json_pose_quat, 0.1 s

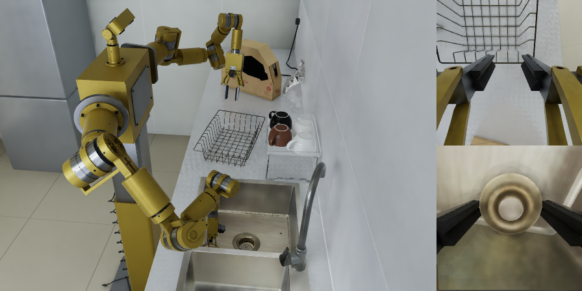R 324 -260 -153, -3 -2 -100, 19 -98 2, 85. L 344 472 167, -6 -21 -98, -98 21 1, 43. Camera 465 -1313 1093, -9 82 -56, 99 10 0
{"right": {"position": [0.324, -0.260, -0.153], "rotation": [0.010, 0.995, 0.093, -0.018], "gripper": 0.085}, "left": {"position": [0.344, 0.472, 0.167], "rotation": [0.090, 0.626, -0.771, 0.066], "gripper": 0.043}}

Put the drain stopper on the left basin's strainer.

{"right": {"position": [0.354, -0.242, -0.137], "rotation": [0.006, 0.996, 0.092, -0.009], "gripper": 0.072}, "left": {"gripper": 0.044}}
